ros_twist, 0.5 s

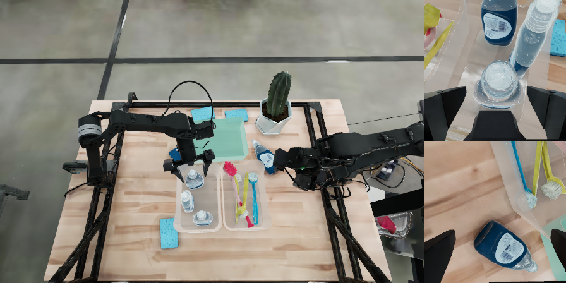R -15 -243 151, 2 32 -95, 31 90 31, 79. L -13 86 100, -63 -18 -76, -27 96 0, 79. Camera -255 13 928, 42 1 -91, 0 -100 -1

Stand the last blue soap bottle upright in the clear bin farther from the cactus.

right_twist: {linear: {x: 0.100, y: -0.023, z: -0.117}, angular: {x: -0.19, y: -0.76, z: 1.16}}
right_gripper: {position: 0.079}
left_twist: {linear: {x: 0.077, y: 0.090, z: 0.113}, angular: {x: -0.44, y: -0.73, z: -0.29}}
left_gripper: {position: 0.080}
